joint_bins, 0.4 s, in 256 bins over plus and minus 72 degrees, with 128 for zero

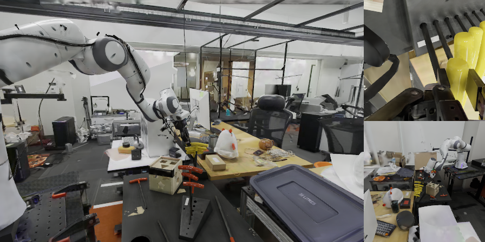R joints 21 62 -4 -72 -25 148 80, 781 227 218, 36 -15 -92, 65 75 13, 19. Camera 168 -567 562, 56 80 -20, 82 -58 0

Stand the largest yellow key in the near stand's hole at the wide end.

129 101 127 100 126 130 127 1
